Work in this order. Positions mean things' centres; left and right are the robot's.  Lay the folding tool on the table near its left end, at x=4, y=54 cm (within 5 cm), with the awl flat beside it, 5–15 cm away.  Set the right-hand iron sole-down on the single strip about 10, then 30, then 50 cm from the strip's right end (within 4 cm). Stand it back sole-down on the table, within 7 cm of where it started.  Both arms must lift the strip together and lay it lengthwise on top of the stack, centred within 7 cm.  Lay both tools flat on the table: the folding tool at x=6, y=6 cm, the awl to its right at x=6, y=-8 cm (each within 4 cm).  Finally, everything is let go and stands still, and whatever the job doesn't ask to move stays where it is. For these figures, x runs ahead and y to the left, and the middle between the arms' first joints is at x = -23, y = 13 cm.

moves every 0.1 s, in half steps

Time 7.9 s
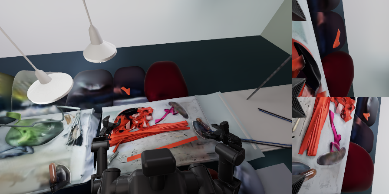C551 R613734361464558573590501543108e615745259 L424768408524528593597500475108e423758265

R490514503498492498500 L500502476494504502500
R482530505498482494500 L498506452489508507500
R467556511493468493500 L493508414483512511500
R457572514491460491500 L495512388477516514500
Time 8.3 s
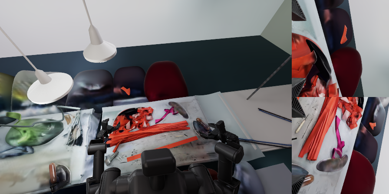C551 R608741363456562565582498557108e615745258 L424770396529538588595502468108e418755258

R453582514491456489500e521480484 L493514372473518516500
R453586514491452487500e531470491 L493514366471520516500
R459588511489452485500 L493516364471520518500
R453588514489452487500 L490516362469520519500
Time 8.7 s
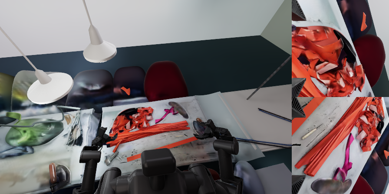C551 R599758366444570544557494582108e619741259 L423772369534559573589505454108e407745242

R453584514491454487500 L493520364469522517500
R453582516491454487500 L491520366471522518500
R455582516491452487485e535456561 L491538366469520519487
R457582516491452487485e530456574 L491550368467520519487
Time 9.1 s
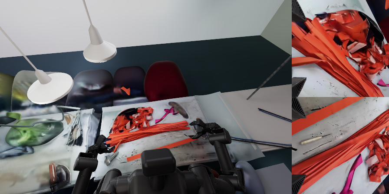C551 R589774369440577520526495596103e624735269 L422778343536576554580504440103e401732228

R467582513491454485460 L494562380469520517467
R465578513491456487465 L495566394473518516473
R473556512493468491464 L497556420479514512472
R479536512496478494479 L499540444485510507484
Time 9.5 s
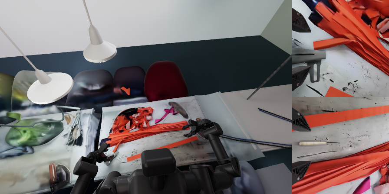C551 R584788371444583500499500600060e624732282 L421789325533587537573502431069e398721220

R489516509500490498489e500490524 L500520472492506503492
R494504504e507488509 L501508488
R504500500
hold
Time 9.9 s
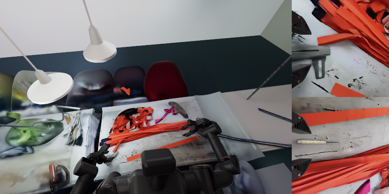C551 R583790372444583498497500600053e624731285 L421790322533588534571500430064e398720220

hold
R485512489500498500484 L499520492
R472528478500498500484 L501540488500498500500
R470546472498498500479 L503552486
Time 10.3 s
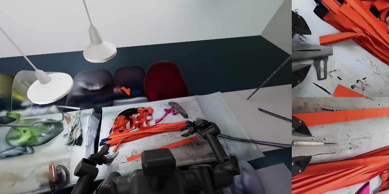C551 R580793370444583499496499600039e623732283 L421795321532588534572501430064e399720219

R474554476498498500487 L503552490
R485542485498498500492 L501538494
R495532492 L502526498
R500524498 L502518502
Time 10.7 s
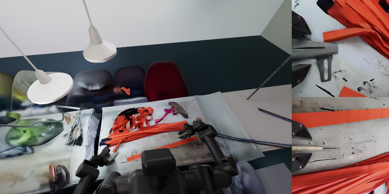C551 R577800367444583497495500600029e622735282 L421802320533588534572500430064e399721219

R498520500e500500502 L502518502
R498512500e502496502 L500510502
R502504500 L500504502
R500500500 L500500500
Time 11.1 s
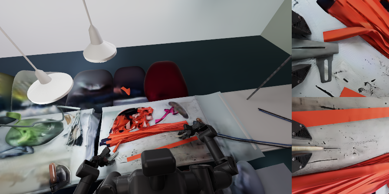C551 R577802367444583497495500600029e622735283 L421803320533588534572500430064e399721219

L500500500
hold
hold
hold
R500500500500500500471 L502500500500500500463
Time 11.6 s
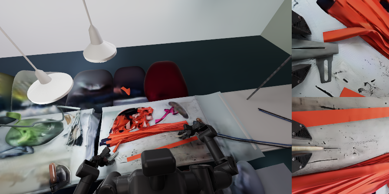C551 R577802367444583497495500600025e622735283 L421803320533588534572500430060e399721219

R502500500500500500471 L502500500498500500463
R502500500500502500480 L498498498498500500472
R500500500500500500500 L500500500500500500500
L500500500500500500500
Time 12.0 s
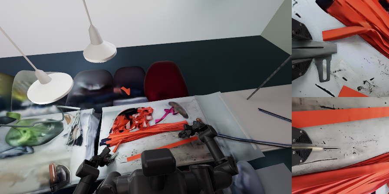C551 R577802368444583497495500600010e622735283 L422802320533588534571500430043e399721219

hold
R500500500500500500514 L498500500500500500514
hold
R500500500500500500496 L498500500500500500496
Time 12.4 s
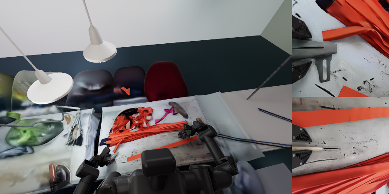C551 R577802368444583497495500600018e622735283 L421802320533588534571500430051e399721219

R500500500500500500492 L500500500500500500491
R500500500500500500493 L500500500500500500491
hold
hold
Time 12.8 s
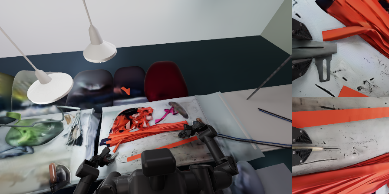C551 R577802367444583497495500600011e622734283 L421802320533588534571500430043e399721219

hold
R490478501500500500490 L500480500500500500485
R478456500500500500490 L500460500500500500485
R462434497502500500491 L491436509502502500486
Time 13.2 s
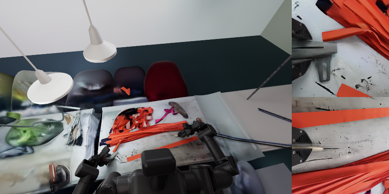C551 R574797368444583497496500600010e623734282 L421797320534588533571499430043e399720219

R451426492502500500491 L479426514
R422444474500502504491 L442450531502512502490
R398464460501504508491 L415476545500524502490
R379486446501506510491 L415516543500518504490
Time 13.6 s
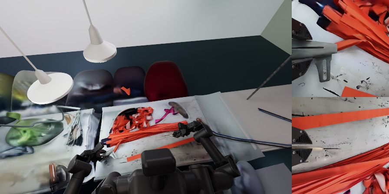C551 R558787363442581500500500600010e622735280 L410790325537588529563500422043e394717224

R375494442501506510491 L437542535502510502490
R372498436499506510491 L471556514
R372498436499506510491 L487552507
R370498437501506512491 L500538502
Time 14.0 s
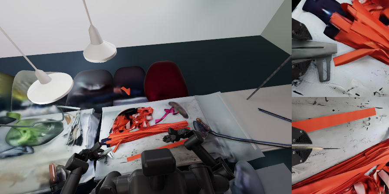C551 R534787352437578505506499600010e616743275 L404800328537588528561500421043e391717229

R370498437501506512491 L500526504
R370498435499506510491 L500510506500502502522
R370496435499504510491 L500500504500502502522
R368492437501502510491 L500498504502500500518
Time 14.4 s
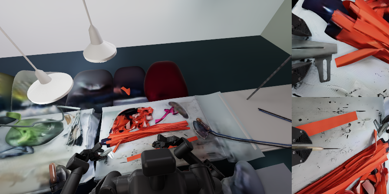C551 R509788341433574509512499599010e604752274 L404802328537589528560500420059e390717230

R368492437500500506491 L502498502502500500507
R368492437498498504491 L500472502
R368490439500498504491e405534514 L500446502
R368492439e398532507 L490420503
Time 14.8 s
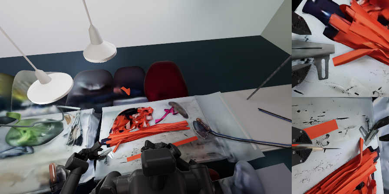C551 R484787330432573511514499599010e587759276 L403795328537589528560500420063e391717229

R368496433498498504491 L482408501
R370496437 L474420504
R372496436498498504491 L474440502
R375500440 L486472499
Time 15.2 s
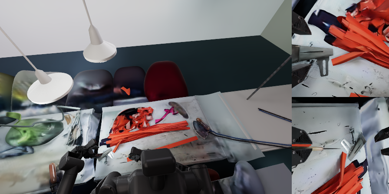C551 R458787319431571511514499599010e567763276 L399781329537589528560501420063e390714227

R381506440498500502491 L496492500
R412534453
R446554474
R479560492
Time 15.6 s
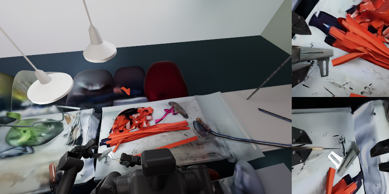C551 R442794311430570511514499599010e557762275 L399781329537588529560501420063e391714227

R494550495
R502540498
R504534498
R502518500500500500519
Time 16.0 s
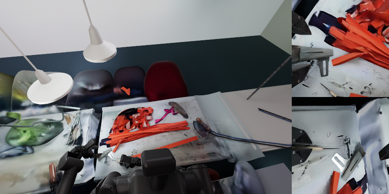C551 R441800311430570511514499599011e559763274 L399781329537588529560501420063e391714227

R504512500500500500519
R504506498498502500516
R502502498498502500507e505498516
Re505498518
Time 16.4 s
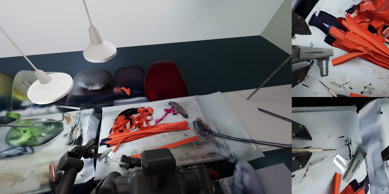C551 R441801310430570510515500599027e559763274 L399781329537588529560501420063e391714227

R504500506
hold
R500500496
hold
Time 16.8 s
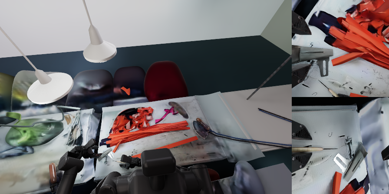C551 R442801310430570510515500599028e560763275 L399781329537588529560501420063e391714227

hold
hold
hold
hold
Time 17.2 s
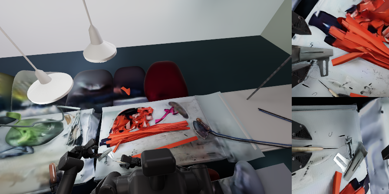C551 R442801311430570511515500599028e560763275 L399781329537588529560501420063e391714227

hold
R514478497
R526458496
R547436504
R569430512
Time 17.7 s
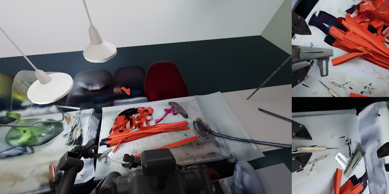C551 R450793310430571510515501599028e565762277 L399781329537588529560501420063e391714227

R597444534502506500500
R614462549500508500500
R625474554500508498500
R627476556500510498500
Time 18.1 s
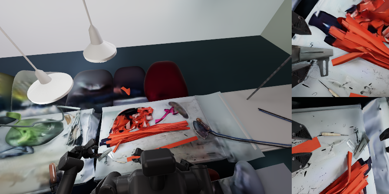C551 R473785319431572513519501598028e581760279 L399781329537588529560501420063e391714227

R627476554500510500500
R627478556500510498500
R629478555500510498500
R627476558502510498500
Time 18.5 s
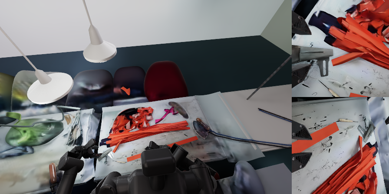C551 R498780329433572516524501597028e600754276 L399781329537588529560501420063e391714227

R631480557500510498500
R631480555500510498500
R633480557500516496500
R633482555500520496500
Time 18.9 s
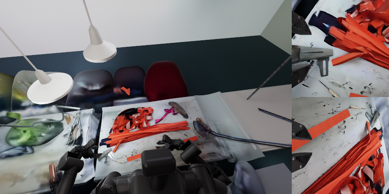C551 R523776340435573521532501595028e613746268 L399781329537588529560501420063e391714227

R631480557500520496500
R633482555498520496500
R633480555498522496500
R633482555498522496500
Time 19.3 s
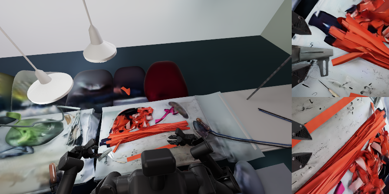C551 R549771350440575528544502590028e620741261 L399781329537588529560501420063e391714227

R631482555498520496500
R631482553498520496500
R633484553500522496500
R633486553500522496500
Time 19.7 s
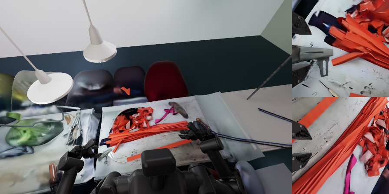C551 R575768361446576535556502583028e624736261 L399781329537588529560501420063e391714227

R633492551498520496506
R635492553498520496506
R633496553498520496516
R633498553498520496514
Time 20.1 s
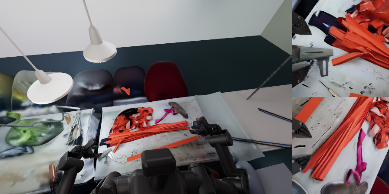C551 R601767371453579540567502574039e627731264 L399781329537588529560501420063e391714227

R633504551500520496522
R633506551500520496516
R624510548498518496520
R616508544498518496514
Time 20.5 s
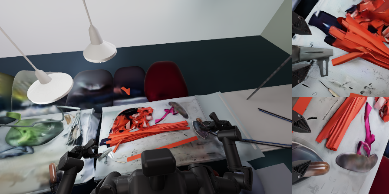C551 R626769381461580545576500565061e630727270 L399781329537588529560501420063e391714227

R587506533498514498513
R562504525500510500508
R529502514500504500505
R510502505
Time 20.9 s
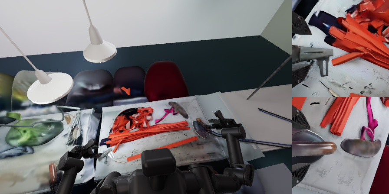C551 R637769385464581547580500560072e631724275 L399781329537588529560501420063e391714227

hold
hold
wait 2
R498518502
R494536504
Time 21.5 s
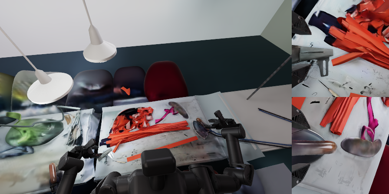C551 R637771386465581547580500561072e631725275 L399781329537588529560501420063e391714227

R492552505
R494558502
R498552500
R498544500
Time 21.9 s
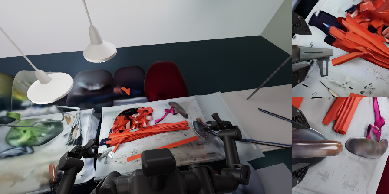C551 R636781386465581547580500561072e629728276 L399781329537588529560501420063e391714227

R498524500500500500460
R498510500500500500460
R500502500500500500460
R500502498500500500475
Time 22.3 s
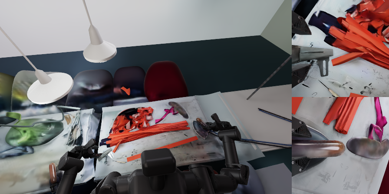C551 R636783386464581547579500561039e628729276 L399781329537588529560501420063e391714227

R500502500500500500482
R500502500500500500482
R500502500500500500482
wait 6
R500478500
R500454500
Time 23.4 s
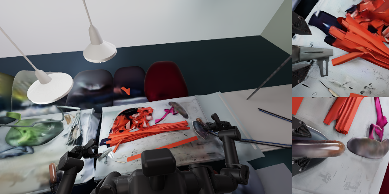C551 R636783385465582546580501560039e628728275 L399781329537588529560501420063e391714227

R497428492
R494406495506496500490
R475424460508482499490
R458458425506472500490
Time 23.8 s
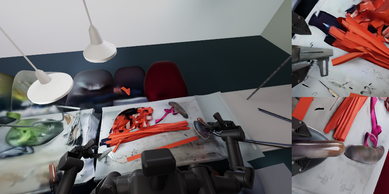C551 R633772378461581543575501566039e631726270 L399781329537588529560501420063e391714227

R436486407502468500490
R424492410502466500490
R404490430504464500490
R393494447504464500490
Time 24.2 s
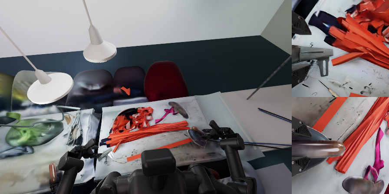C551 R616773361452581533559502581039e629728256 L399781329537588529560501420063e391714227

R387496467504466500490
R386498481504468500490
R415514493504476500490
R446528501504484500490
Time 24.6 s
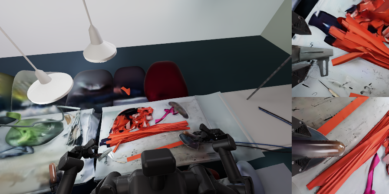C551 R598778356447582524543502590039e628730254 L399781329537588529560501420063e391714227

R478526506504494500490
R488518505
R495508506
R497506508
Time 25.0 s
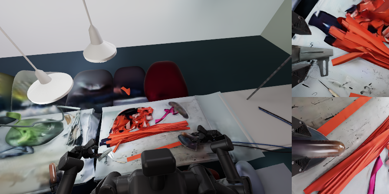C551 R597782356447581523541501591039e627731254 L399781329537588529560501420063e391714227

R497504506
R499500506
R498500504
R498500504
R498500504
R498500504
R498500504
R498500504
R498500504
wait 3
R496476502
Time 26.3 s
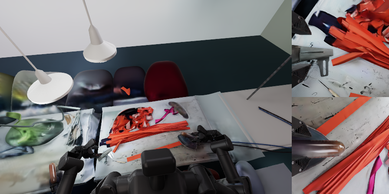C551 R596783357447581524542501591039e627731255 L399781329537588529560501420063e391714227

R496452502
R461442493502492500490
R427442490506484501490
R392462477504478502490
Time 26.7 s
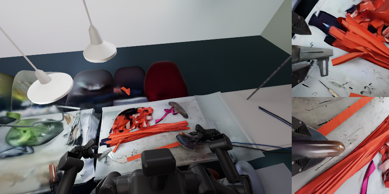C551 R588776354446581521537501593039e628730255 L399781329537588529560501420063e391714227

R379478470504476502490
R373484468504474502490
R373484468504474502490
R375484468504474500490
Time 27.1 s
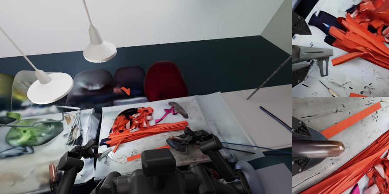C551 R564775347443581512523502597039e627731259 L399781329537588529560501420063e391714227

R377484470504474500490
R410502479504480502490
R439520489504486502490
R472526498504494502490
